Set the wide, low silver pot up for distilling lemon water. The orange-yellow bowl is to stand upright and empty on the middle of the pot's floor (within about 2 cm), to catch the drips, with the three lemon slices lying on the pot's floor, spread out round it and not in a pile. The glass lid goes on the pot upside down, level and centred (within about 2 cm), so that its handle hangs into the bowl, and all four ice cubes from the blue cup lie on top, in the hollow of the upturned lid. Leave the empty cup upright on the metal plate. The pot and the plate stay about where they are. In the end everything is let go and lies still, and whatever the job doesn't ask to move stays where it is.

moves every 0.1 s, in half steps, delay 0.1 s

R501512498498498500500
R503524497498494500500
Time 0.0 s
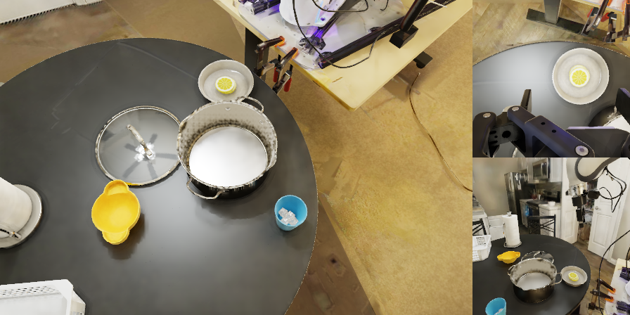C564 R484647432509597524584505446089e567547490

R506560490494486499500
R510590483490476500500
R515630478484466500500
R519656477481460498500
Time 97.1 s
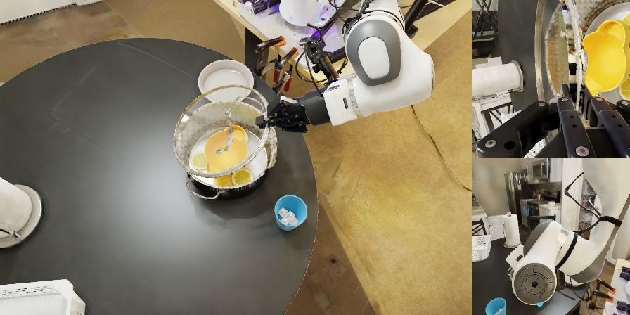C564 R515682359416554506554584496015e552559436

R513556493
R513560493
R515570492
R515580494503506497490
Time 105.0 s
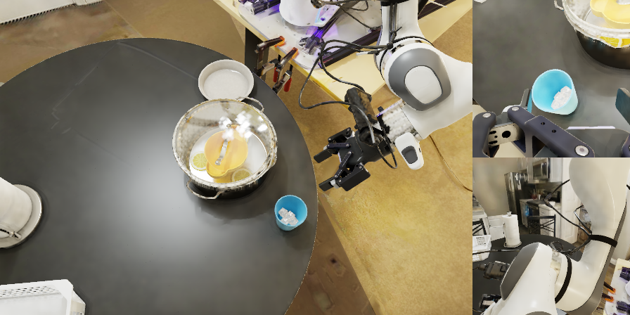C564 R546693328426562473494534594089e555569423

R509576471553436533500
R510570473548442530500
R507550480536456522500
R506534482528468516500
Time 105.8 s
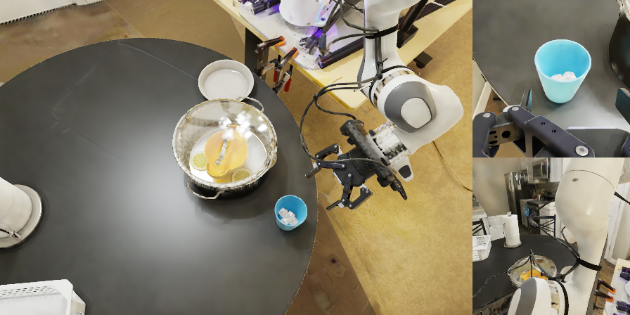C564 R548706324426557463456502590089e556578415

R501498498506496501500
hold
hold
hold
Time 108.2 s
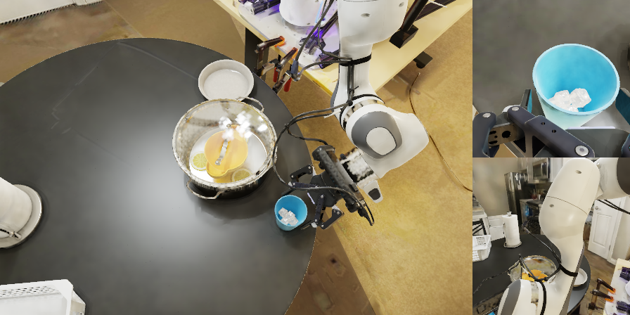C564 R533719316426557464456498590089e553588408

R494510491
R499508494
R499508494
R499506494
R499506494
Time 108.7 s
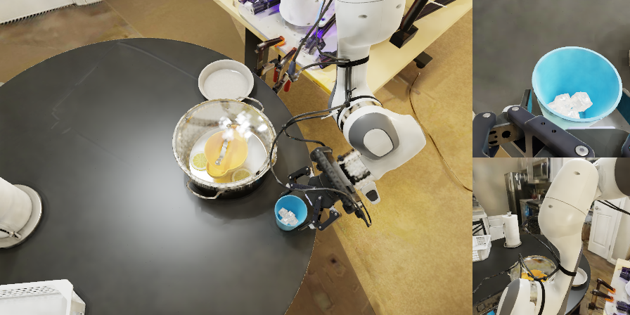C564 R533719316426557464456499590089e552589408

R499506496
R500506498
R500504500
hold
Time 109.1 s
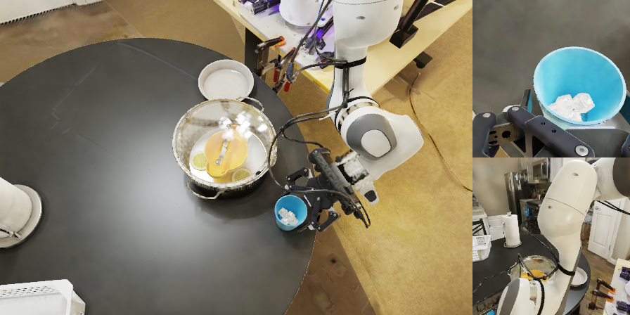C564 R532720315427557463454499589089e552589408

hold
R504498501
hold
hold
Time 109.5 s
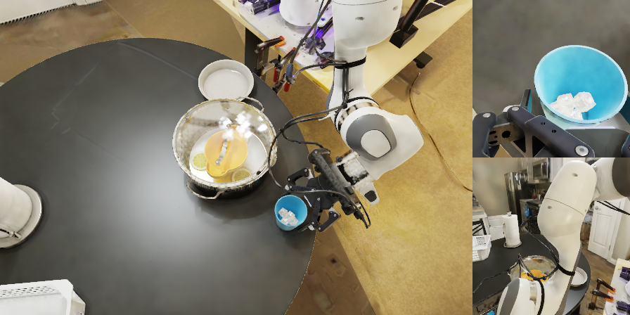C564 R533720315427558463454499589089e551589408

hold
hold
R499498502500500500460
R499498502500500500460
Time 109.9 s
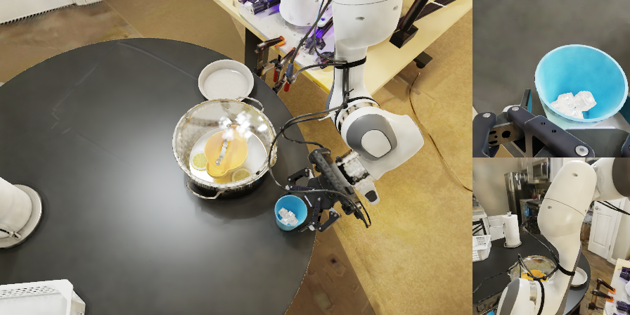C564 R533720315427558463455500589086e551589408

R499498502500500500460
R499498502500500500460
R500500502500500500460
R500500502500500500460
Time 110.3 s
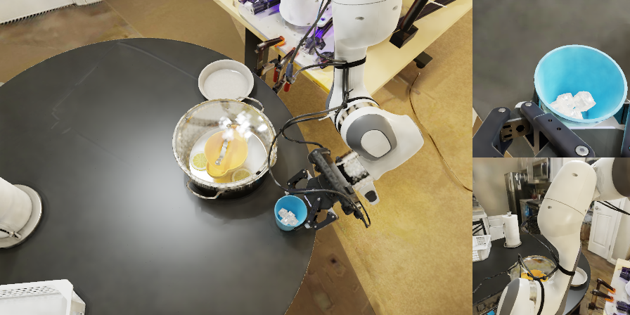C564 R532720315427558463455500589071e551589408

R500500502500500500460
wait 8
R500486502
R500472502
R499432504501502498490
R498392507501506496490
R492346518505516488490
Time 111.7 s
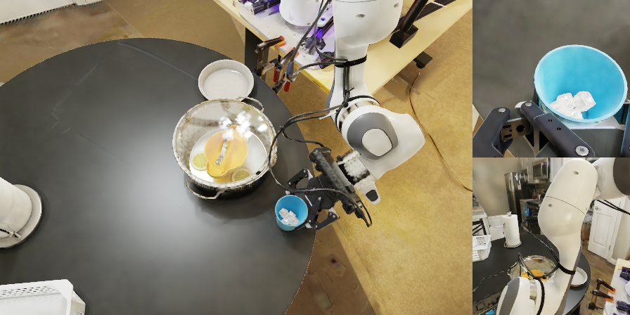C564 R533716314427558463455501590071e551585411

R487316532512526481490
R482312552513536470490
R476320570513544460490
R469370594510550448490
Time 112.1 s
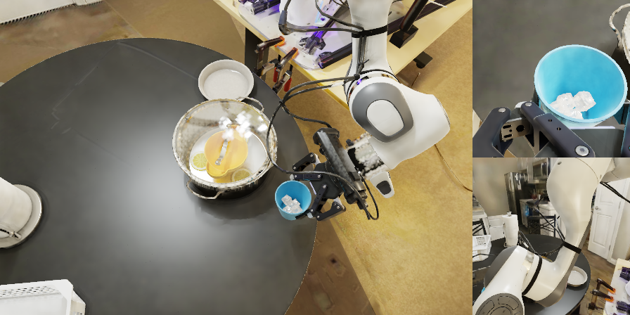C564 R530691318430568478473503596071e549572421

R462416608506556441490
R460464617503558436490
R461494618501560434490
R466506615498558433490
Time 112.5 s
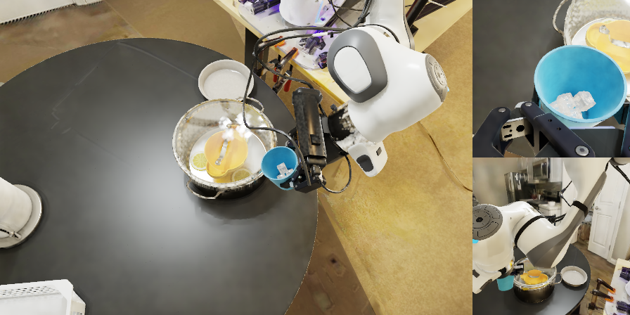C564 R523682333450586499506505600071e545561434

R469508610496558433490
R474508590490546431490
R476508572485534428490
R481510548476518427490
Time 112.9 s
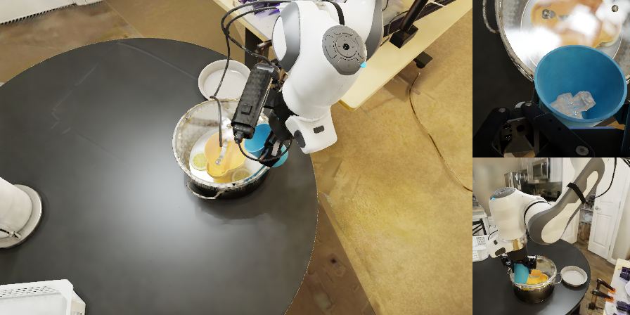C564 R518685348484599506536500593071e540557442

R482512529470508427490
R483512516467502432490
R483512506466498436490
R483512498468496442490
